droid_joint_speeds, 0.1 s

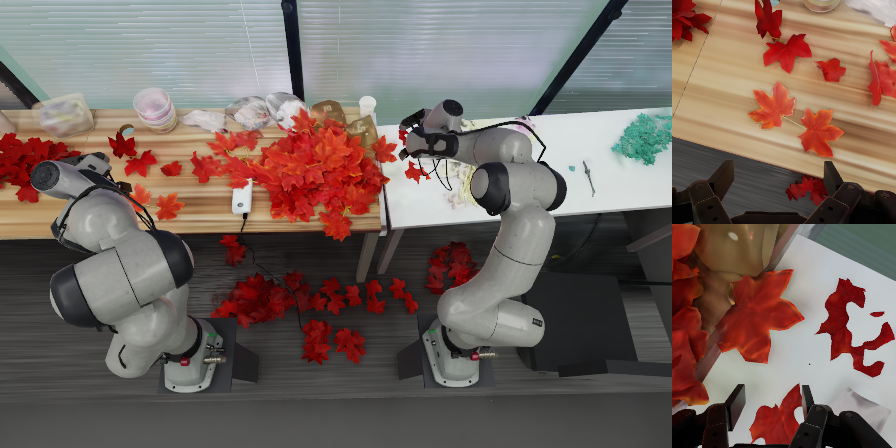R joints -15 40 20 -104 -4 151 -32, 697 -341 64, 18 19 -97, 58 -82 -5, 58. L joints 69 -25 -41 -153 -42 149 47, 420 658 248, 37 10 -92, 26 -97 0, 87. Camera -175 -14 1323, 41 -3 -91, -2 -100 2

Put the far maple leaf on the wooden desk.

[-0.28, 0.17, 0.33, 0.07, -0.04, 0.01, -0.74, 0.34, 0.00, 0.00, 0.00, 0.00, 0.00, 0.00, 0.00, 0.00]
